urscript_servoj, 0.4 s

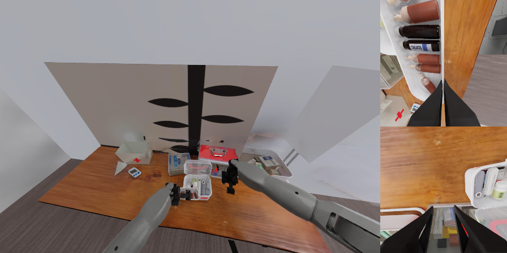R joints -37 -43 63 88 47 35 73, 537 -204 201, 0 -1 -100, 23 97 0, 43. L joints 4 29 -33 -99 -62 31 76, 454 158 155, 16 -1 -99, -99 4 -16, 2. Torso joints -150. Base. Camera 151 59 974, 81 0 -58, 1 -100 0
servoj([-0.6442, -0.7530, 1.1057, 1.5357, 0.8243, 0.6124, 1.2670]) # right
rq_move(134) # right
servoj([0.0664, 0.5022, -0.5791, -1.7258, -1.0741, 0.5443, 1.3241]) # left
rq_move(248) # left
set_torso([-0.150])
set_base([0.000, 0.000, 0.0000])

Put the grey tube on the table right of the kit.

servoj([-0.6782, -0.6641, 1.1722, 1.4688, 0.8458, 0.6010, 1.2670]) # right
rq_move(132) # right
servoj([-0.1032, 0.6478, -0.5033, -1.8370, -0.9915, 0.5231, 1.2233]) # left
rq_move(255) # left
